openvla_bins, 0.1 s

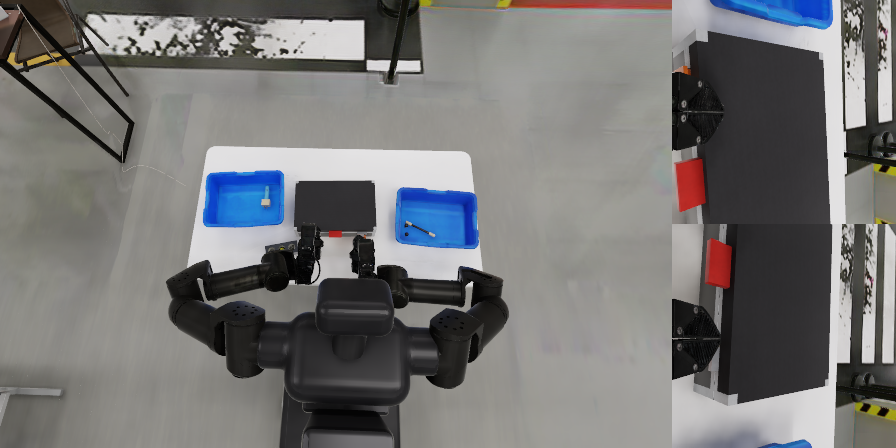R 85 57 1260, -5 -55 83, 100 -6 2, 0. L -79 21 1265, 8 -49 87, 99 10 -3, 0. Camera 1330, 0 -32 -95

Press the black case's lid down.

130 135 132 128 128 129 0 131 125 131 126 129 130 0
